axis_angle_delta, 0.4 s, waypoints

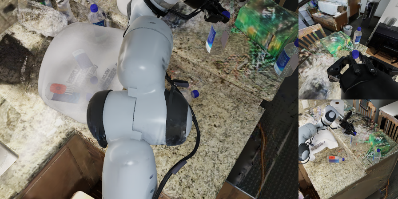R 781 86 331, 36 -71 -61, -89 -45 1, 31. Camera -26 -60 1061, 47 25 -85, 47 -88 0

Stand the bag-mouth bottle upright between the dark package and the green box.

position: 1.7 -0.4 -2.1; rotation: -0.83 -0.49 0.27 3.0; gripper: 0.0
